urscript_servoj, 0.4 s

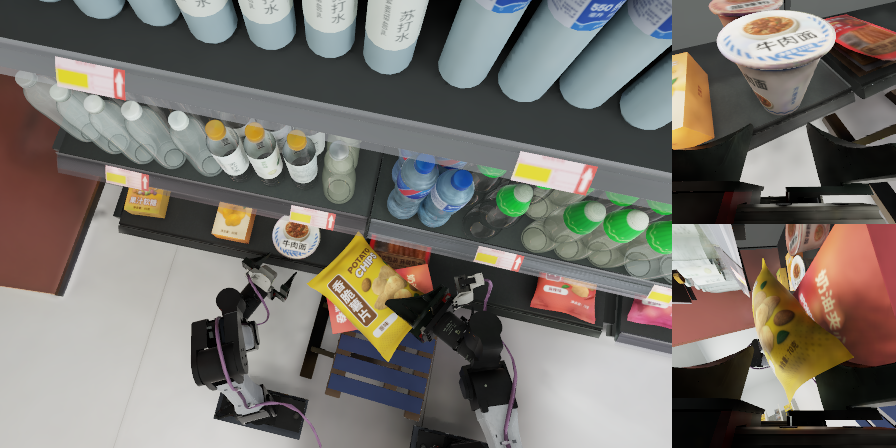R joints 20 75 60 -12 -38 73, 297 -2 290, 45 82 -35, -17 -31 -94, 87. L joints 27 115 20 79 49 13, 361 297 31, 90 -38 -19, -39 -92 -1, 87. Camera 218 113 1262, 23 5 -97, 22 -97 0
servoj([0.3517, 1.3027, 1.0507, -0.2115, -0.6630, 1.2731]) # right
rq_move(1) # right
servoj([0.4713, 2.0088, 0.3453, 1.3721, 0.8506, 0.2345]) # left
rq_move(1) # left

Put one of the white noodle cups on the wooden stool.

servoj([0.1520, 1.1486, 0.9871, -0.3964, -0.8126, 1.1406]) # right
rq_move(0) # right
servoj([0.3599, 2.1633, 0.4492, 1.5104, 0.7482, 0.1445]) # left
